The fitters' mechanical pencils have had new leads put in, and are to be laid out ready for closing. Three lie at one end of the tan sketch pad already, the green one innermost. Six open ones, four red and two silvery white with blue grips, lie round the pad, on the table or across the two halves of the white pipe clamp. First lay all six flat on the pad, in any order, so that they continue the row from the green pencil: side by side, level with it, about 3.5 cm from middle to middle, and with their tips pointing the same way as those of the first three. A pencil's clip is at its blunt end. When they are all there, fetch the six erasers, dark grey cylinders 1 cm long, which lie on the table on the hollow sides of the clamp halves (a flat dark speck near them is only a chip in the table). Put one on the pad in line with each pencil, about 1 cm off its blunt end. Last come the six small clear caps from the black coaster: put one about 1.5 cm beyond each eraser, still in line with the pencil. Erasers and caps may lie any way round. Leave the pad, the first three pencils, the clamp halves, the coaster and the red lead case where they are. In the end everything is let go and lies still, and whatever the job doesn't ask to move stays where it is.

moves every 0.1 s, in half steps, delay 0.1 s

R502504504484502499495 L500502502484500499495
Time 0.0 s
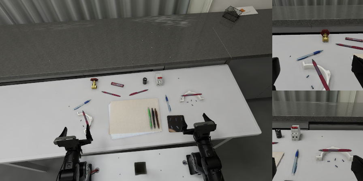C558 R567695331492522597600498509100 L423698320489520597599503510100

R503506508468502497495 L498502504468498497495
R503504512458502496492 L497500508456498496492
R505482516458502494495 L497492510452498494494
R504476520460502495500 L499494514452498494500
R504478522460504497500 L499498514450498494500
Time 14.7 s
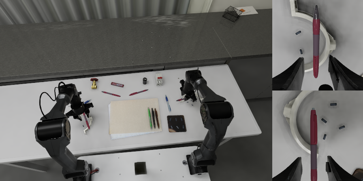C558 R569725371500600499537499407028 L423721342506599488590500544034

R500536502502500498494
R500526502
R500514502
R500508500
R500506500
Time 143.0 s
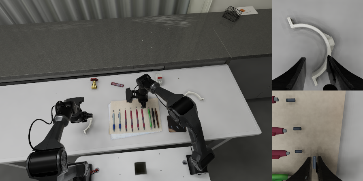C558 R506732368504600499492501600004 L422716338498597526600500509029

R476452500507500513500
R478452500507500511500
R480458500505500510500
R486468501503500506500
R492482497
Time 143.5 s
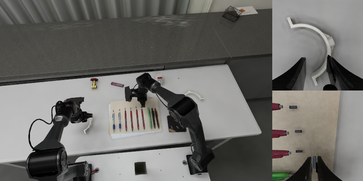C558 R504727368500600501492499600004 L422716338498597526600500509029

R498494498
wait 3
R500520498
R502540496498500500500
R502548496
R500550500
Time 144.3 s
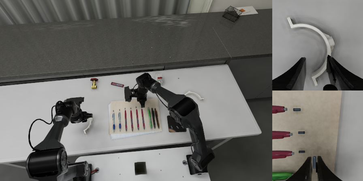C558 R504728367500600501491499600004 L422716338498597526600500509029

R500542502
R502534502
R502524500
R502518500
R502516500498500498514
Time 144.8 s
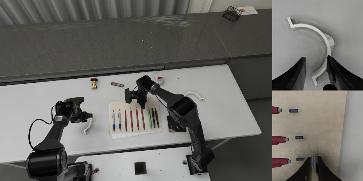C558 R503732367500600501491499600004 L422716338498597526600500509029

R502516500498500498509
R502514500
R502508500
hold
hold
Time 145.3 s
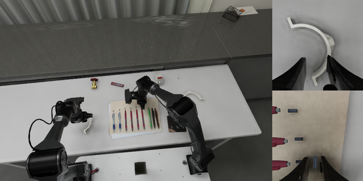C558 R504734367500600500491500600013 L422716338498597526600500509029

hold
R502490500
R502478500
R502466500
R500456502
R517450493502516500508
R531450487502534500508
R554462477500548500500
R571476472500554500500
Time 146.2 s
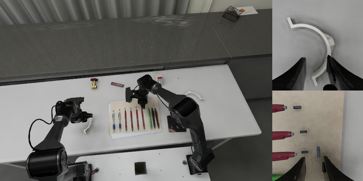C558 R506728365500600500501500600020 L422716338498597526600500509029

R581486471500554500500
R583488471502554500500
R556490483502538500500
R556492483502538498500
R564494479502540498500
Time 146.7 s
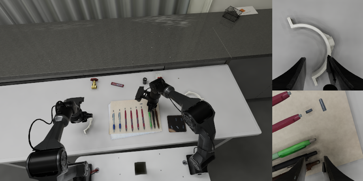C558 R521726358500600499535501594020 L422716338498597526600500509029

R552496482502532498500
R558496481502536498500
R564498477500542500500
R554498485500534498500
R558500483500536498500
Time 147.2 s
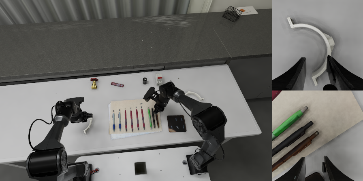C558 R532725353500600499556501583020 L422716338498597526600500509029

R564500477500540498500
R554502483500532498500
R560502481500536498500
R566504478500540498500
R554504483498532498500
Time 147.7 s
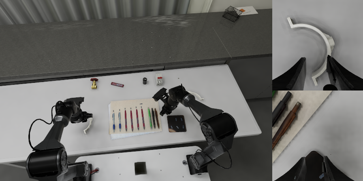C558 R543724348500600500574500567020 L422716338498597526600500509029

R556504481498534498500
R558504481498534498500
R554506481498532498500
R548510482498530498500
R541512486498528498500
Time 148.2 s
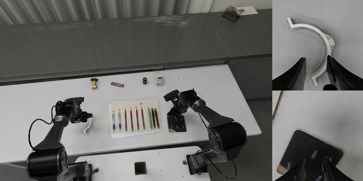C558 R554723343499600500588500548020 L422716338498597526600500509029

R539514489496526498500
R533514491496524498500
R524512496496516498500
R518514498498516498500
R514518499498518498500
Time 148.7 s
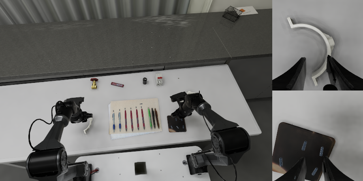C558 R560724340499600500595501533020 L422716338498597526600500509029

R514522499496522498500
R514524499496522498500
R514524499496522498500
R512522499496514498500
R510516501496508496500
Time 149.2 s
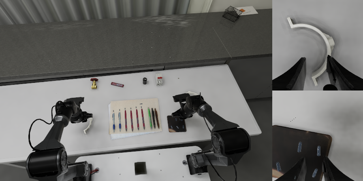C558 R561726339499600501598501520020 L422716338498597526600500509029

R508514501494502495500
R506512503494502495500
R506512501494500497500
R506512501494500497500
R504510502
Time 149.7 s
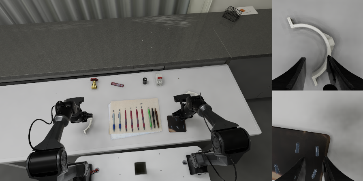C558 R561727339499600500598501518020 L422716338498597526600500509029

R504506502
R502502504
hold
hold
hold
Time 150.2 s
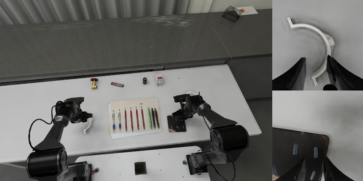C558 R562728339500600499598500518020 L422716338498597526600500509029

R502512502
R504526502
R502532502
R500536498
R500530496
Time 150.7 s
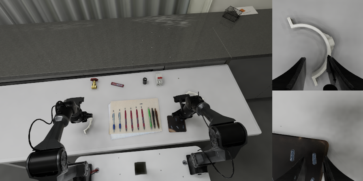C558 R562732341500600499598500518020 L422716338498597526600500509029

R501524494
R501514494
R501508494
R501508494500500500495
R501506494500500500495
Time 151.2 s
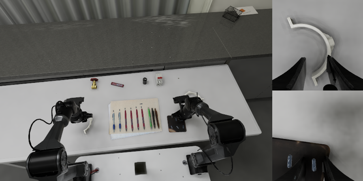C558 R562734341500600499598500518020 L422716338498597526600500509029

R501506494500500500491
R503508492500500500492
R503508492498500500494
R503508492498500500495
R503506492498500498495
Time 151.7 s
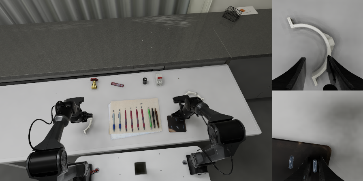C558 R562734341499600500598501518004 L422716338498597526600500509029

R505506492
R505506492
R505506492
R505494492498500498505
R505480492
R505470492
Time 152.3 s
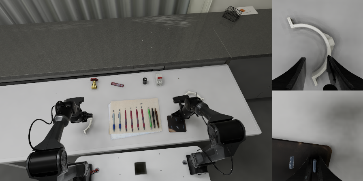C558 R562734341500600500598500518004 L422716338498597526600500509029

R503460492
R486448503500484500500
R471442512502468500500
R446450521502456500500
R425460526502450502500
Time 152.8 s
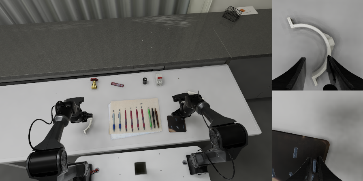C558 R561728342501600500596499527004 L422716338498597526600500509029

R438474519502464502500
R434484520500464502500
R426486522500462502500
R432486520500468502500
R426486522500466502500
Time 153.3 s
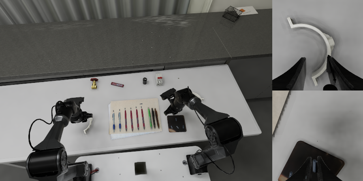C558 R548724347501600501585498553004 L422716338498597526600500509029

R422486523500462502500
R432486518500468502500
R428484518502464502500
R422482521502462502500
R430482518502468502500
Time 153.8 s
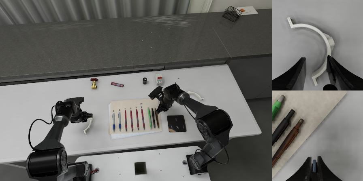C558 R535725353502600502570498571004 L422716338498597526600500509029

R426480520502464502500
R422478521502462504500
R432478518502466504500
R428476518502464504500
R420472519502462504500
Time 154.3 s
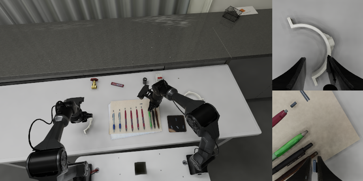C558 R521725359502600503549497587004 L422716338498597526600500509029

R429472514502466504500
R424468515502464504500
R422466515504464504500
R429464514503466506500
R435466508503468506500
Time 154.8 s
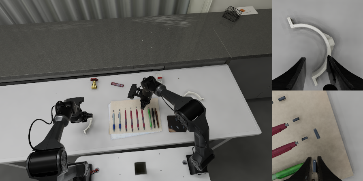C558 R508726365501600504526496596004 L422716338498597526600500509029

R443464507503470508500
R449462506503474508500
R454462502505478508500
R462460499505482508500
R468464495503482508500
